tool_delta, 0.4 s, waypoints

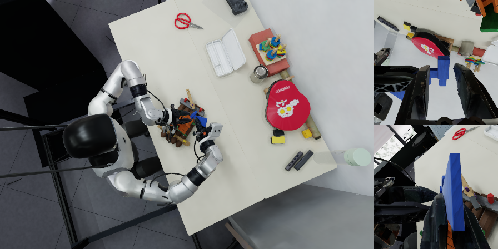R 46 836 178, -34 25 91, 81 57 14, 4. L 8 852 192, 81 57 12, -32 26 91, 28. Camera 1040, 0 98 19, 100 0 0

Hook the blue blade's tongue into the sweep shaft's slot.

R500500500500500500496 L500501515500500500499
